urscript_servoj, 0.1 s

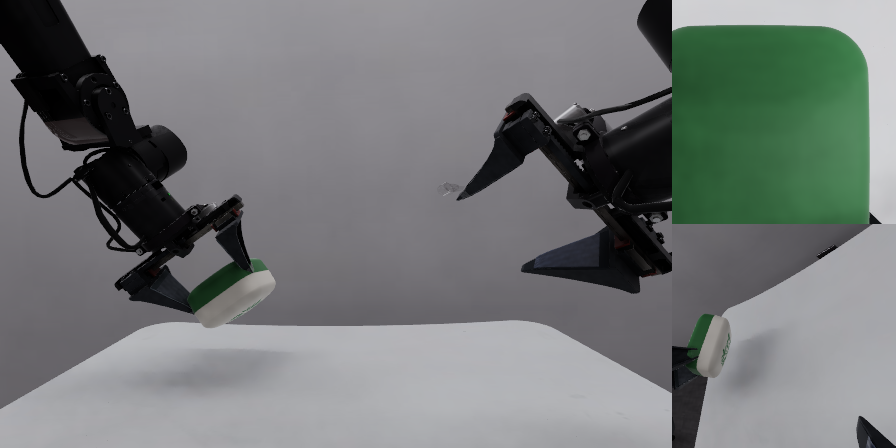R joints 23 59 12 21 -12 47, 277 -152 185, 73 53 -44, 5 -68 -73, 88. L joints -11 107 59 -12 27 -23, 388 139 109, 31 -54 -78, 0 -82 57, 78. Camera -39 -6 203, 100 1 -3, 1 -100 -1
servoj([0.4070, 1.0270, 0.2179, 0.3695, -0.2040, 0.8272]) # right
rq_move(0) # right
servoj([-0.1974, 1.8634, 1.0241, -0.2094, 0.4795, -0.4101]) # left
rq_move(29) # left

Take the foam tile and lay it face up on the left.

servoj([0.4357, 1.2167, 0.2769, 0.5342, -0.3004, 0.9967]) # right
servoj([-0.1925, 1.7988, 0.9481, -0.1142, 0.6371, -0.5809]) # left
rq_move(43) # left
